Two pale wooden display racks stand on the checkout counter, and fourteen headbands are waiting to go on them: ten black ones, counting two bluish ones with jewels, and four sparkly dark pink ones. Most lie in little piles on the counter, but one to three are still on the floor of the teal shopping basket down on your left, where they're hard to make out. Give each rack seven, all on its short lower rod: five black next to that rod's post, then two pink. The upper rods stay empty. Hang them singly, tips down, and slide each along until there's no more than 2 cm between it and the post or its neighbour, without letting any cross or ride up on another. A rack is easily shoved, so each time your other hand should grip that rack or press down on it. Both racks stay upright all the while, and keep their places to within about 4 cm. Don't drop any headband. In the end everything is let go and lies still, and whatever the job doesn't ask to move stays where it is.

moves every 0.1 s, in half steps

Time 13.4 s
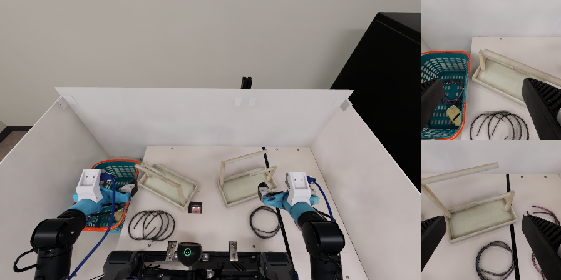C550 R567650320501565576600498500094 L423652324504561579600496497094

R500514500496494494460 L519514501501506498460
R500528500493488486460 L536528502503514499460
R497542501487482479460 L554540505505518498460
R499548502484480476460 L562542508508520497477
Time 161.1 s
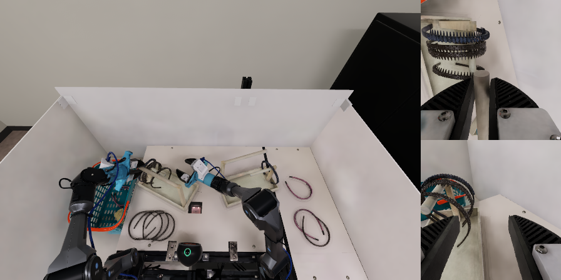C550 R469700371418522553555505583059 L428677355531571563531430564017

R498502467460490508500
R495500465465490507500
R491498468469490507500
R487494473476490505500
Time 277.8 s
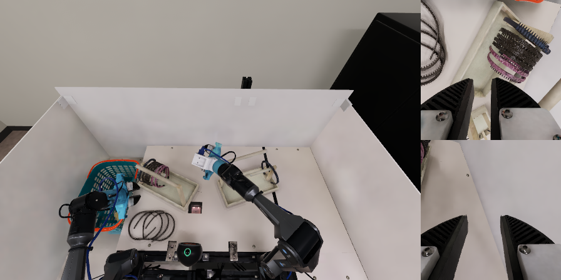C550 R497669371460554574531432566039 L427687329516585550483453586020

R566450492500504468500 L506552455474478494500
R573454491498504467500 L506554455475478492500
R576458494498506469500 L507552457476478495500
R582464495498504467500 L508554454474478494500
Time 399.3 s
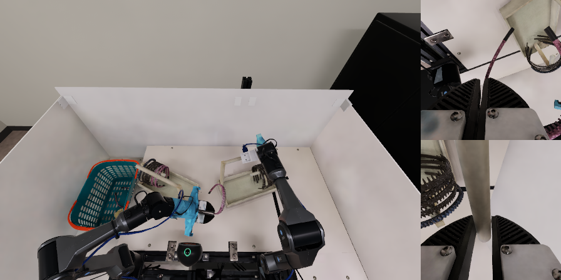C550 R567675378528577557473449582017 L507682305567573514516468593003

L428494464512514513498
L416490457513516516498
L436498467510512513498
L432502470511512515498
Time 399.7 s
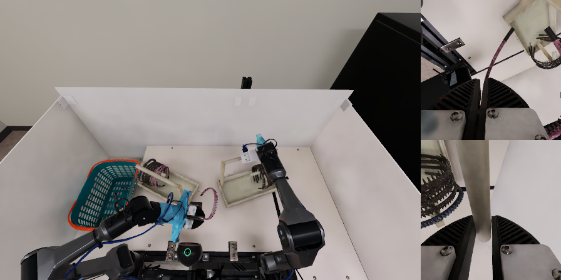C550 R567675378528577557473449582017 L497678300565574514523463590003

L423504471515512517498
L410502466518516518498
L431506474514512514498
L428516479515512517498
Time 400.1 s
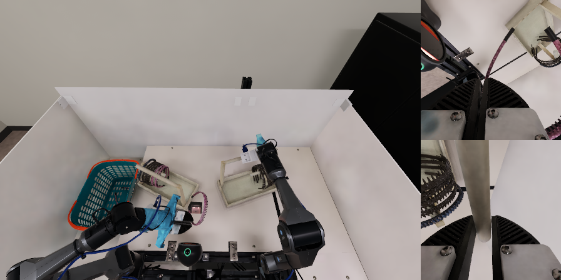C550 R567675378528577557473449582017 L486676296562576517530457585003

L419524486518510520498
L411528490521512524498
L409540502522510526498
L411550511523508529498
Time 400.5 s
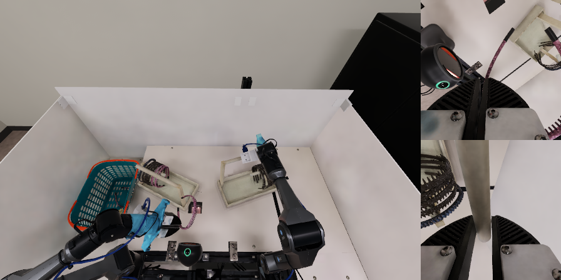C550 R567675378528577557473449582017 L474679295556580522539451578003

L428548512518506525498
L432552520519506527498
L429556525518506529498
L442546520514504523498
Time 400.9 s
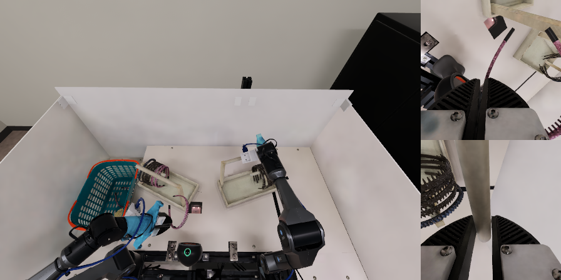C550 R567675378528577557473449582017 L465686298547583530547448571003

L442546520513504527498
L439548523514504529498
L431552526512506535498
L426554528510506539498
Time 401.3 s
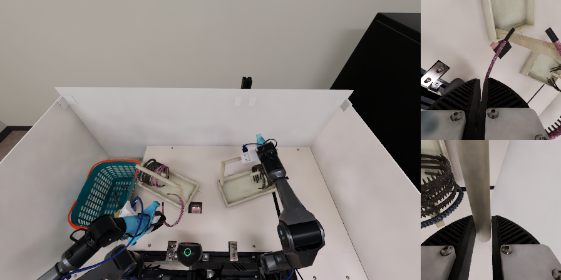C550 R567675378528577557473449582017 L457691302537585536555448566003

L424554527507508542498
L424558527504508543498
L423562525498508547498
L422566522495506550498
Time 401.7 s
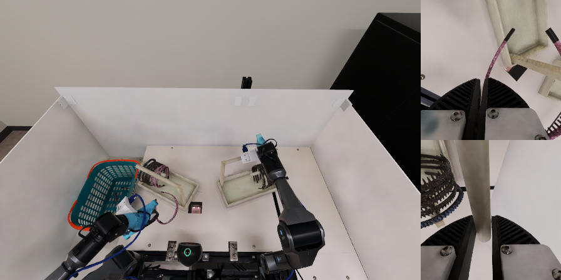C550 R567675378528577557473449582017 L446699307520590538566459562003

L423572518490506550498
L425576515488506551498
L447554509490504535498
L454556507491504533499
